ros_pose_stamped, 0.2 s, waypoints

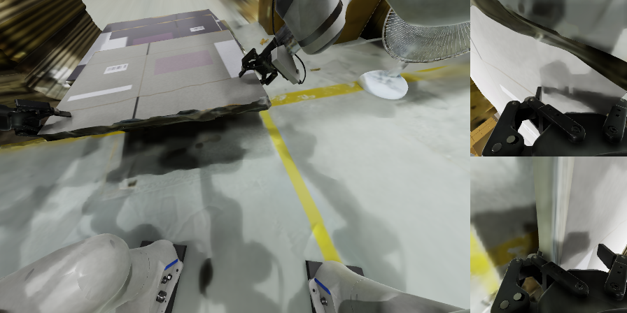R 682 29 276, 4 67 -74, -22 73 65, 88. L 417 687 268, 56 -36 -75, -34 72 -60, 88. Camera 125 10 605, 49 9 -86, 10 -99 -5
right_pose: {position: {x: 0.6820, y: 0.0292, z: 0.2759}, orientation: {x: -0.098, y: 0.927, z: 0.357, w: 0.057}}
right_gripper: {position: 0.0876}
left_pose: {position: {x: 0.4170, y: 0.6872, z: 0.2685}, orientation: {x: -0.256, y: 0.899, z: -0.268, w: 0.234}}
left_gripper: {position: 0.0876}

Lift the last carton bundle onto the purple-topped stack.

right_pose: {position: {x: 0.7280, y: 0.0759, z: 0.2833}, orientation: {x: -0.086, y: 0.922, z: 0.369, w: 0.080}}
left_pose: {position: {x: 0.4801, y: 0.6860, z: 0.2778}, orientation: {x: -0.261, y: 0.890, z: -0.292, w: 0.234}}
left_gripper: {position: 0.0872}
